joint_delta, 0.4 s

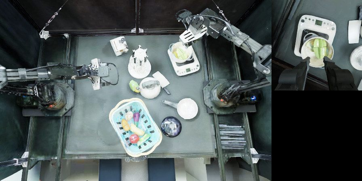R joints -51 -6 16 1 80 10, 240 -261 189, -1 0 -100, -50 87 0, 28. L joints 18 -22 57 -5 10 23, 104 152 121, 19 -67 -72, 98 7 20, 64. Camera -215 27 1004, 26 -1 -97, -2 -100 1

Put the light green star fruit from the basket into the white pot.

R500483502498508504501
